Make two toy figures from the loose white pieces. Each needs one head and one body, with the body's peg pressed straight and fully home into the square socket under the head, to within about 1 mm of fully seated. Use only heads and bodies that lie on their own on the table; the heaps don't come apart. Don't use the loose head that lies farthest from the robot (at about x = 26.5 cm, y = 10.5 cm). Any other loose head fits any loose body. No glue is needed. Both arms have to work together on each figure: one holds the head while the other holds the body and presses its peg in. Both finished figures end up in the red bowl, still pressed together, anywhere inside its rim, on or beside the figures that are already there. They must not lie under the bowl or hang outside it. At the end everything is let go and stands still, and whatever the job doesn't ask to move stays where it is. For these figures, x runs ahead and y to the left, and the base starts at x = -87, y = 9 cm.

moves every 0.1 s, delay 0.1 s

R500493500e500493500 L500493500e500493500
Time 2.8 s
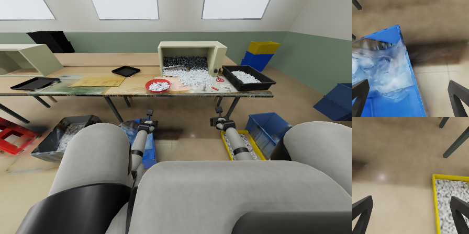C546 R583652387513563576598478502089e574602268 L444657383488565575598520497090e454603265

R500487500e500486500 L500487499e500486500
R500481499e500481500 L500482499e500480500
R501479499e500479500 L500479500e500478500
R501479500e500478500 L500478500e500478500
R501478500e500478500 L500478500e500478500
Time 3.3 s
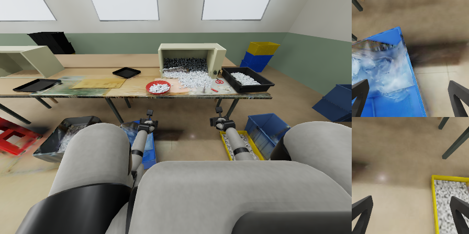C546 R584652387514563576598478501089e573603269 L445657385489565575598520496090e453604268

R501478499e500478500 L500479499e500478500
R501478499e500478500 L500478500e500478500
R501478500e500478500 L500478500e500478500
R501478500e500478500 L500478500e500478500
R501478500e500478500 L500478500e500478500
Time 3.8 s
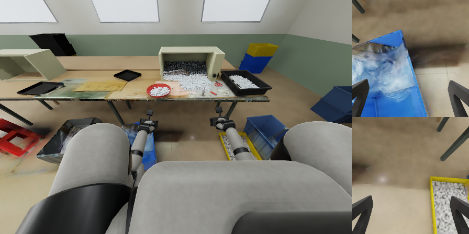C546 R583649390512563576598478502089e574600271 L444654385488565575598520498090e454600268

R501478499e500478500 L500478499e500478500
R500478500e500478500 L500478500e500478500
R500478500e500478500 L500478500e500477500
R500478500e499478500 L500478500e500478500
R500478500e500478500 L500478500e500478500
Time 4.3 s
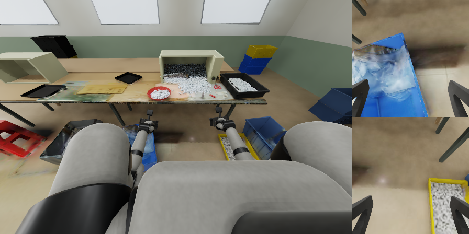C546 R585651387514563576598478501089e574602268 L446656385489565575598520496090e454602268

R501478499e500478500 L500479499e500478500
R501478500e500478500 L499479499e500477500
R501478500e500478500 L500478500e500477500
R501478500e500478500 L500477500e500478500
R501478499e500478500 L500478500e500478500
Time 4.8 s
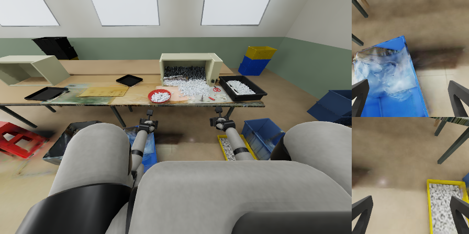C547 R582653387513563576598478501089e572604269 L443658384489565575598520497090e452604267

R501481499e500480500 L500480500e500480500
R501487500e500487500 L500487500e500487500
R501493500e500493500 L500494500e500493500
R501498499e500497500 L500497500e500497500
Re500499500 Le500498500
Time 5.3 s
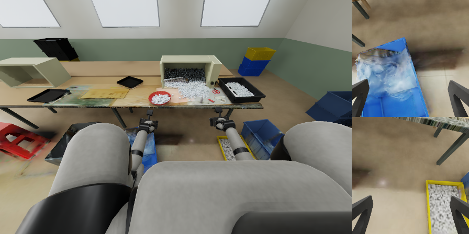C546 R583652386513563576598478501089e573603267 L444657383489565575598520496090e452603266

Re499499500 Le500499500
hold
hold
R501498501
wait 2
R494497496494496500500 L506495498495504501500
R487493494489493499500 L513490497489507502500
R481482492485487496500 L523480496484513503500
R477477491481483496500 L526472497482517504500
R479474487481481494500 L526469494482520506500
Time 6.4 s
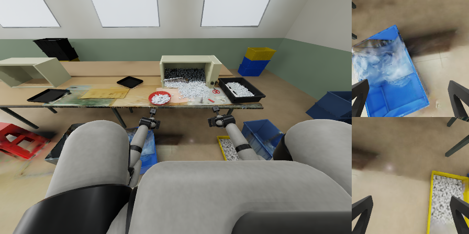C546 R574650380503579561595479522089e579597270 L453653380497581559595521476090e446597271

R481472484482480492500 L524469490482521507500
R483473479484478492500 L521468487485522506500
R487473478486477493500 L518467486487522506500
R493473476489477493500 L513468482489523506500
R495473475491477494500 L513468480491523504500
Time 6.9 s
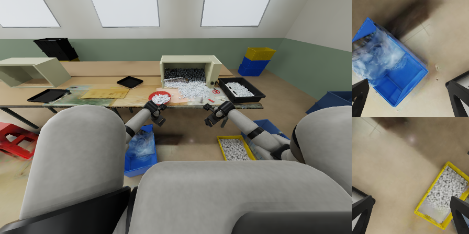C546 R563640370494593537577481561089e594581277 L465641373505593536577519439090e434580281

R497474472493477497500 L508468478494523502500
R498474470495476499500 L507469476495524500500
R501475466496475501500 L504471471495525498500
R503476463496475504500 L501470470496525496500
R508477461496476507500 L497471467496525492500
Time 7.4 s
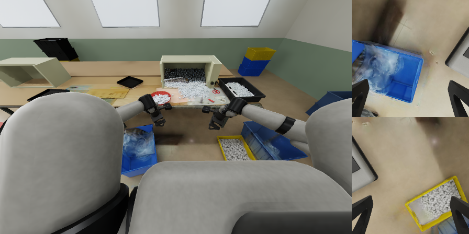C546 R558627352478596520538489592089e610555272 L471625359520596521538512408090e419556279

R510478458496475509500 L496473463496524490500
R513481461496479509500 L491477464495521489500
R514486462495482509500 L491480468495518489500
R510490471496487508500 L492488474495512491500
R509492480497492506500 L496492480496508493500
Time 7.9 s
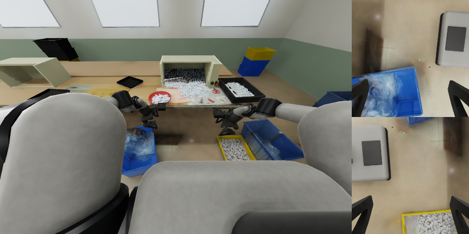C546 R561618334457590503503498600089e618536261 L468614344542591504504503400090e409540268

R505496490498496503500 L499495489498504496500
R504499498 L500498494
R503500501 L501499497
R503500501 L503499498
R503500500 L503499498
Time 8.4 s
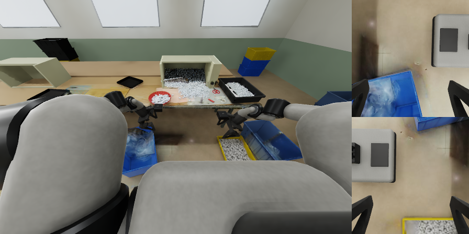C546 R561617331454589499499500600089e619532258 L468613342544590502501502400090e408537265

R503500501 L502499498
L501498499
hold
hold
hold
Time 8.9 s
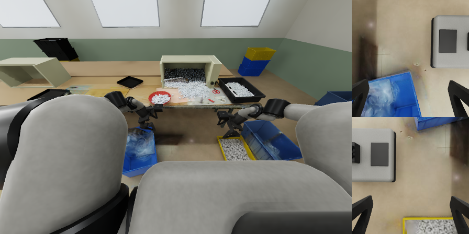C546 R562617331455589499500500600089e619532259 L469613341545589501500501400090e408537266

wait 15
B505499500
B510499500
B515498500
B518497500
B519497500
B519497500
B519497500
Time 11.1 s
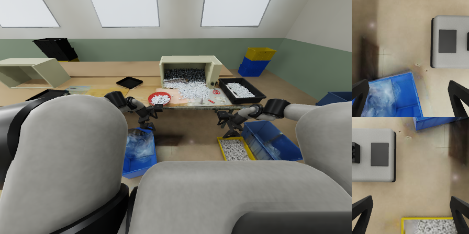C546 R565618337455589499499500600089e622533264 L472614346545589502501501400090e412538269

B519497500
B519497500
B519497500
B519497500
B519497500
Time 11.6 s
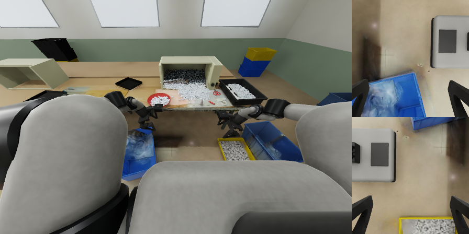C546 R567618334455589499499500600089e624532262 L473613344545589501501501400090e413538268

B519497500
B519496500
B519496500
B519496500
B519497500
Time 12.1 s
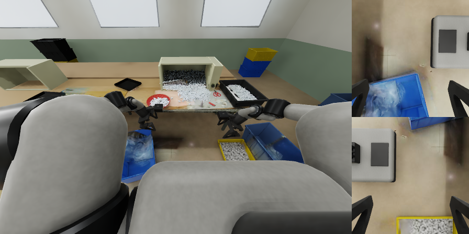C547 R565617329455589499499500600089e622532257 L471612339545589502501501400090e411537262

B519497500
B519497500
B519497500
B519497500
B519497500
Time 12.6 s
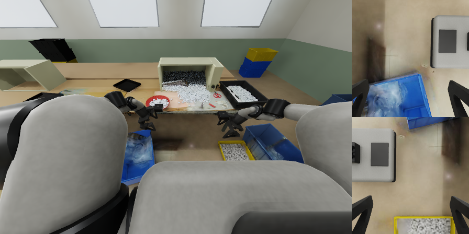C546 R564620334455589499499500600089e621535262 L470616344545589502501501400090e410540267

B519497500
B519497500
B519497500
B519497500
B519497500
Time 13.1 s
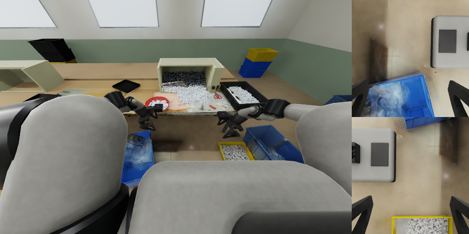C546 R561616335455589499498500600089e618531262 L467612344545589502501501400090e407536267

B519497500
B520497500
B520497500
B519496500
B519496500
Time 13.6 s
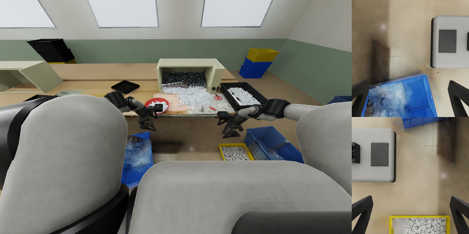C546 R564616335455589499499500600089e622531263 L471612345545589502501501400090e411536268

B519496500
B519497500
B519497500
B519497500
B519497500
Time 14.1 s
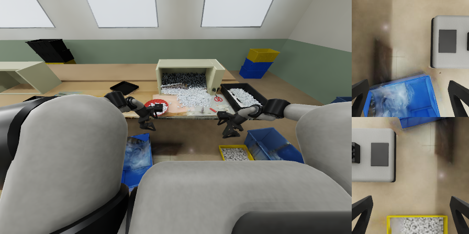C546 R563619334455589499499500600089e620534261 L470615343545589501501501400090e410539267

B519497500
B519497500
B519497500
B519497500
B519497500
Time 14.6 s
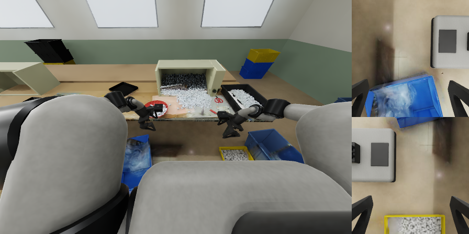C547 R562618336455589499498500600089e620533263 L469614345545589502501501400090e409538268

B519497500
B519497500
B519497500
B519497500
B519496500
